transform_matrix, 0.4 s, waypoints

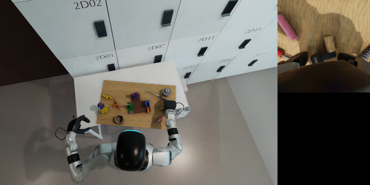R 329 -198 17, -5 16 -99, 97 24 -2, 54, tips -29 51 137, -31 115 129, -55 42 57. L 152 287 134, 21 -80 -56, 97 23 3, 28, tips 26 63 128, 31 101 127, 56 43 50. Camera -14 -21 1181, 36 2 -93, 8 -100 1
right matrix: -0.230 0.972 -0.054 0.329 0.959 0.236 0.156 -0.198 0.164 -0.015 -0.986 0.017; gripper: 0.054; thumb: -0.029 0.051 0.137; index: -0.031 0.115 0.129; middle: -0.055 0.042 0.057
left matrix: -0.107 0.973 0.207 0.152 0.553 0.231 -0.801 0.287 -0.827 0.029 -0.562 0.134; gripper: 0.028; thumb: 0.026 0.063 0.128; index: 0.031 0.101 0.127; middle: 0.056 0.043 0.050

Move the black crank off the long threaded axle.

right matrix: -0.230 0.972 -0.053 0.330 0.959 0.236 0.155 -0.201 0.163 -0.015 -0.986 0.037; gripper: 0.062
left matrix: -0.106 0.973 0.206 0.152 0.553 0.230 -0.801 0.287 -0.826 0.029 -0.562 0.134; gripper: 0.034; index: 0.031 0.100 0.127
